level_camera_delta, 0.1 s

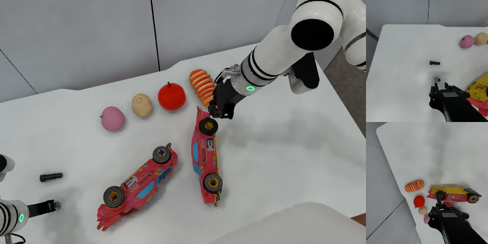R 71 560 320, -29 94 15, 2 16 -99, 20. L -318 668 116, -7 96 26, 96 -1 28, 31. Camera 748, 0 89 45, 100 0 0

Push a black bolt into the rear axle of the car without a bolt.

R487501499495506499480 L500500500500500500501
